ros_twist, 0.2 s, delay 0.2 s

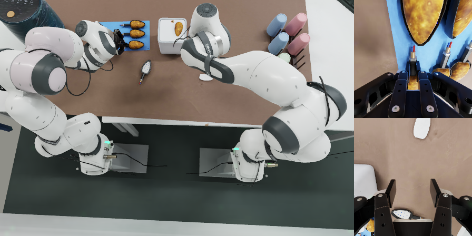R 394 -83 156, 0 7 -100, -100 -8 0, 54. L 543 283 22, 35 -30 -89, 94 8 34, 14. Camera -142 -28 1145, 24 1 -97, 4 -100 0

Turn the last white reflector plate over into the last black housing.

right_twist: {linear: {x: 0.000, y: 0.000, z: 0.000}, angular: {x: 0.00, y: 0.00, z: 0.00}}
right_gripper: {position: 0.055}
left_twist: {linear: {x: 0.000, y: 0.000, z: 0.000}, angular: {x: 0.01, y: -0.01, z: -0.01}}
left_gripper: {position: 0.000}
